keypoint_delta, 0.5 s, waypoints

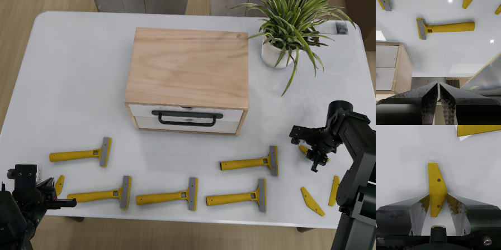R 399 950 301, 0 100 -1, -49 -1 -87, 29. L -332 734 162, 1 67 75, -100 -1 1, 3. Camera 969, 0 92 39, 100 1 0

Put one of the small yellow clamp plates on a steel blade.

R501488502497500496506502511 L500500500505500500496500500
